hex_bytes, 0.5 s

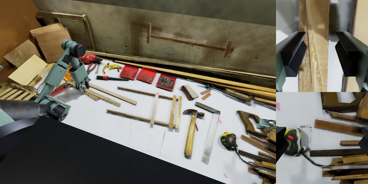R 583 586 209, 8 97 23, 93 2 -38, 75. L -373 721 559, -5 100 -5, 43 6 90, 36. Base. Head 20 54. Camera 744, -1 81 59, 100 1 0

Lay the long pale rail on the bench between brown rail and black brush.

800800800800800800000800800800800800800BEF800800800800800
